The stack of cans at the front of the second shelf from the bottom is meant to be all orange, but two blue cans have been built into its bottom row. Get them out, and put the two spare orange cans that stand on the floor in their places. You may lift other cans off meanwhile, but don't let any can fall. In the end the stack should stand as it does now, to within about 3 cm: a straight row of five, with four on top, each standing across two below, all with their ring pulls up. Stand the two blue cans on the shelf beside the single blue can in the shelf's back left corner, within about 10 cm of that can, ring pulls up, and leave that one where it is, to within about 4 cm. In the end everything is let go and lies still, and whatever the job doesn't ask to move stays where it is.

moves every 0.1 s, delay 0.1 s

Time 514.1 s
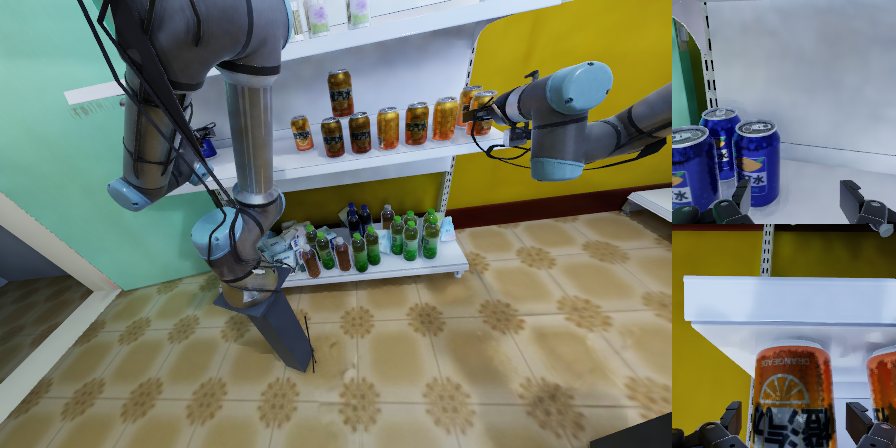C538 R599558431502535594400500502085 L367544463483531593598500518074

R500501505
R500501505
R500501504
R500500504
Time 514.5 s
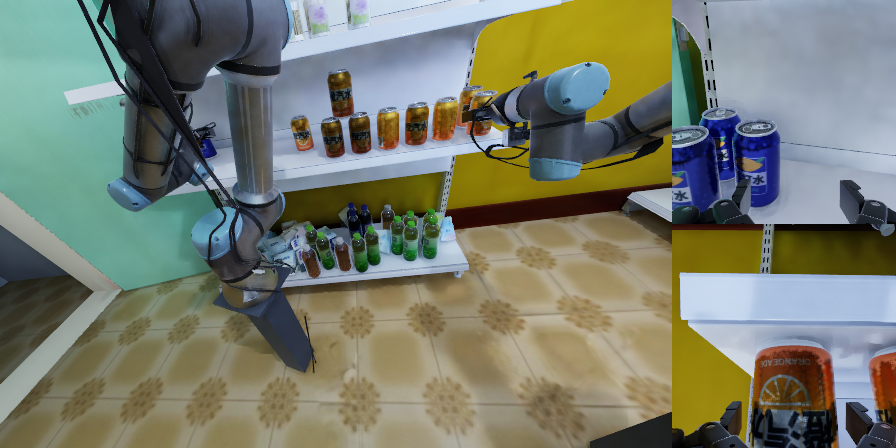C538 R599558432502535594400500502085 L367544463483531593598500518074

R500500503
R499499502
hold
hold
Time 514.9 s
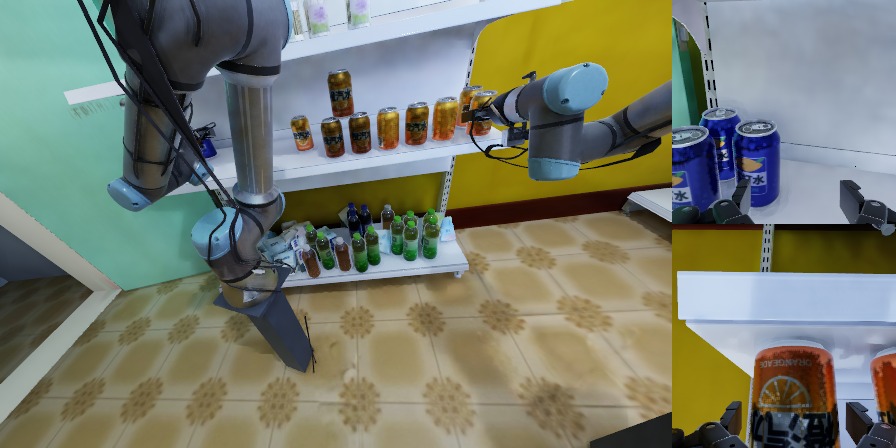C538 R599558432502534594400500502085 L367544463483531593598500518074

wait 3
R500500500500500500460
R500500500500500500460
R500500500500500500460
hold
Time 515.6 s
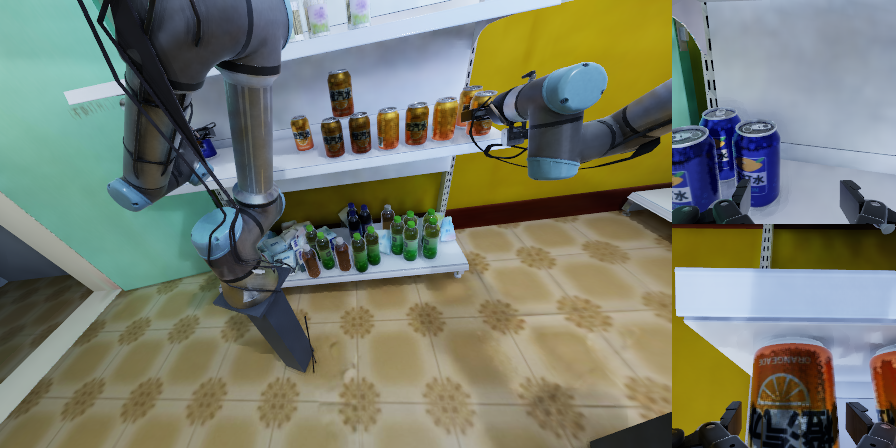C538 R599558432502534594400500502077 L367544463483531593598500518074

R500500500500500500460
R500500500500500500460
R500497500500500500460
R500493500500500500460
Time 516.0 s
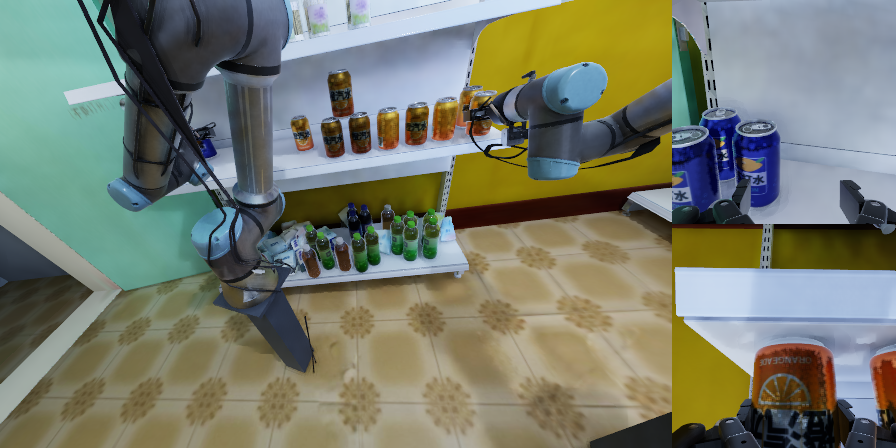C538 R599558432502534594400500502067 L367544463483531593598500518074

R500490500
R500487500
R500487500
R500490500
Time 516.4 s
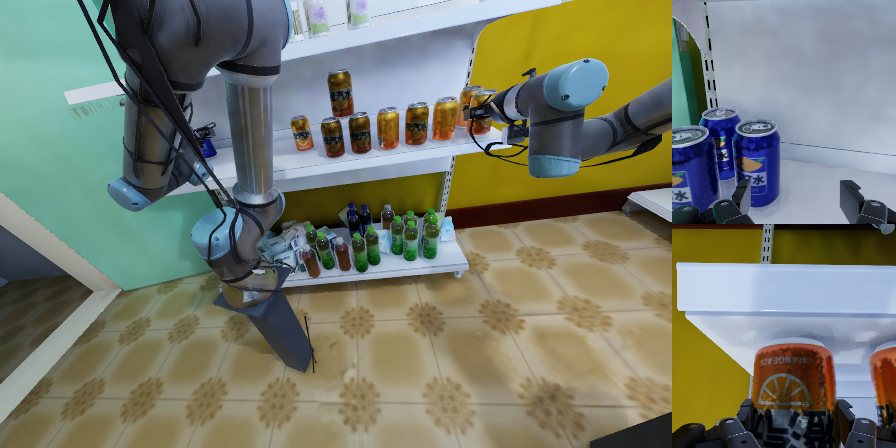C538 R599557433502535594400500502067 L367544463483531593598500518074

R500493500
R500495500
R500496500
R500498500
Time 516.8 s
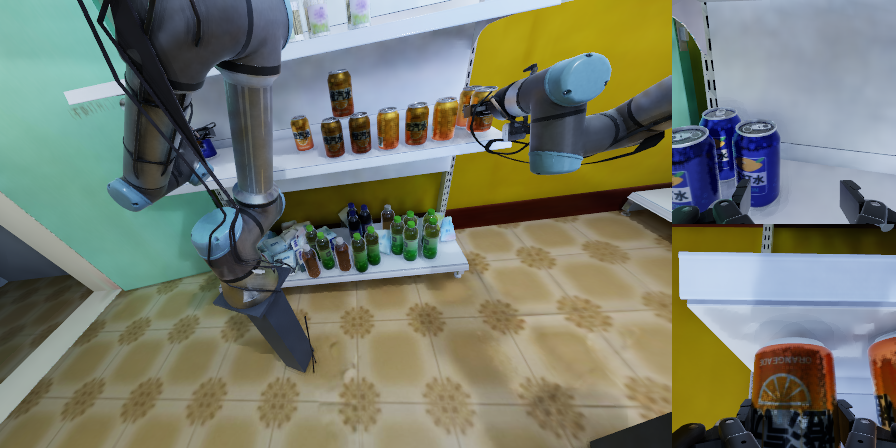C538 R599555433502535594400500502067 L367544463483531593598500518074

hold
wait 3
R501493500
R501484501
R499466503
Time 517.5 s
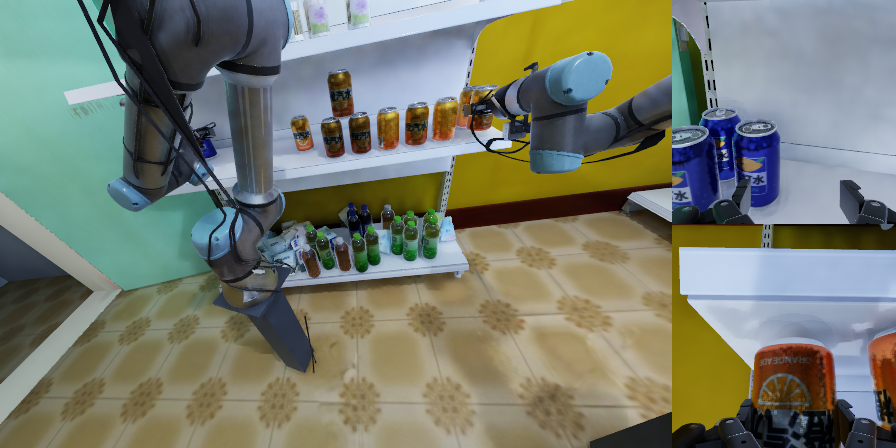C538 R599554433502534594400500502067 L367544463483531593598500518074

R498449504
R492436505
R486427505
R480434504
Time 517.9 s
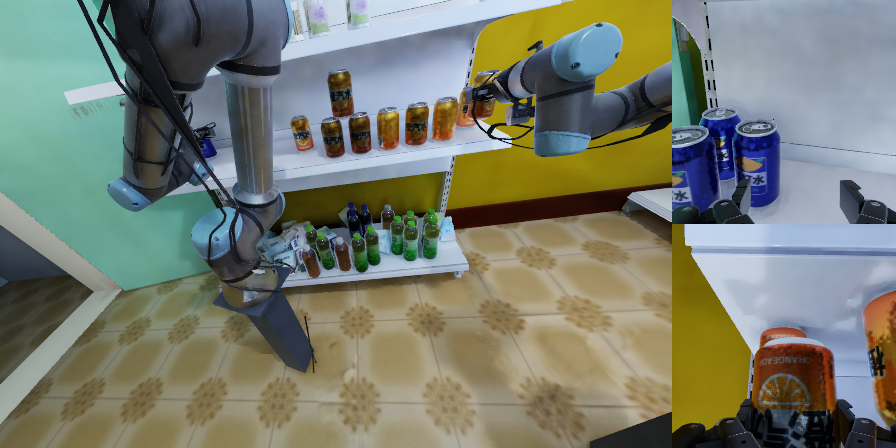C538 R598544434502534594400500502067 L367544463483531593598500518074

R475443503
R474459501
R475472501
R475483500
